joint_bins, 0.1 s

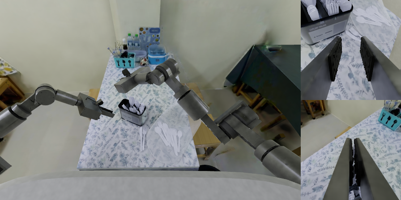R joints 159 -105 -131 -57 31 62 2, 648 153 353, 61 55 -57, 71 -71 6, 2. L joints -116 -61 133 -107 -61 67 6, 518 219 224, 16 -67 -73, -81 -51 29, 24. Torso joints 359. Base. Head 0 49. Camera 61 2 868, 66 0 -76, 0 -100 0

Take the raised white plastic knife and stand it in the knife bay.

121 127 131 132 124 121 120 0 128 128 128 128 128 128 128 66 128 128 128 128 128 128
